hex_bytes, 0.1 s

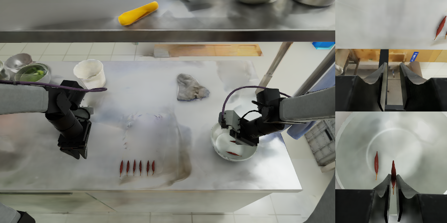R 259 639 315, -43 89 18, 26 -8 96, 8. L -290 583 242, 0 100 -1, 100 0 1, 20. Camera 700, -1 82 58, 100 1 0

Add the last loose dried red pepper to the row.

8078007F5800800800EBF800800800800800800C19
